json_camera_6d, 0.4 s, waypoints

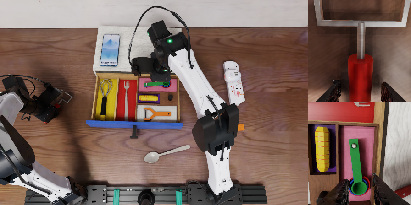R 0 -104 792, -25 21 95, -5 -98 20, 24. L -431 39 879, 8 18 98, 84 52 -17, 41. Camera 866, 1 -32 -95
{"right": {"position": [0.000, -0.104, 0.792], "rotation": [-0.967, -0.005, -0.257, -0.049, -0.978, 0.202], "gripper": 0.024}, "left": {"position": [-0.431, 0.039, 0.879], "rotation": [0.538, -0.836, 0.111, 0.839, 0.518, -0.166], "gripper": 0.041}}

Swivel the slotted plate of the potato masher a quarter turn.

{"right": {"position": [0.030, -0.072, 0.701], "rotation": [-0.762, 0.073, -0.644, -0.193, -0.974, 0.117], "gripper": 0.023}, "left": {"position": [-0.434, 0.029, 0.867], "rotation": [0.544, -0.832, 0.106, 0.835, 0.524, -0.169], "gripper": 0.000}}
